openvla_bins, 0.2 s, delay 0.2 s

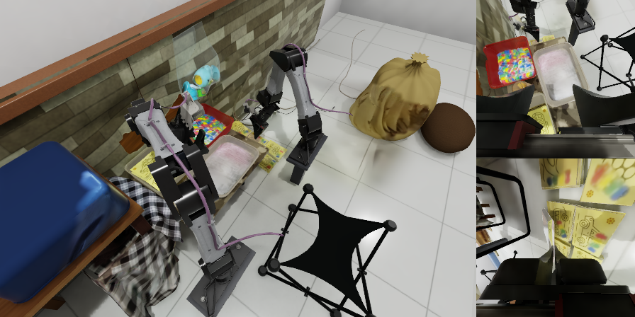R 95 -123 1242, -57 68 47, 45 -22 86, 2. L -130 -56 761, 68 -8 73, 59 64 -48, 86. Camera 1032, -1 -61 -79

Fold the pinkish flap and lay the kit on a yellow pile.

127 129 128 145 140 122 0 128 128 128 128 128 128 254
